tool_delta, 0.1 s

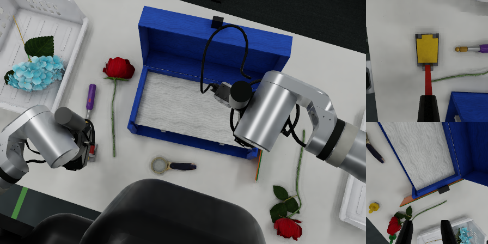R 168 794 154, 9 99 11, 55 -14 82, 38. L -268 934 112, 1 100 0, 16 0 99, 0. Camera 1071, 0 98 19, 100 0 0

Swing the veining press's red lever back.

R500500500500500500499 L487500504500500501500
